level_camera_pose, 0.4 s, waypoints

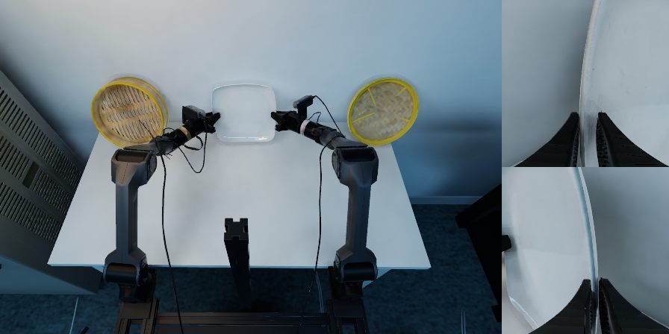R 79 791 761, -72 21 66, 69 25 68, 5. L -146 801 771, 70 10 71, 71 -25 -66, 12. Camera 920, -1 83 55, 100 1 0
R520698440428521566569525568005 L464700443570510571571475434012

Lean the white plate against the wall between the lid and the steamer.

R521699448431519569572519567000 L465699449570505571571483431000
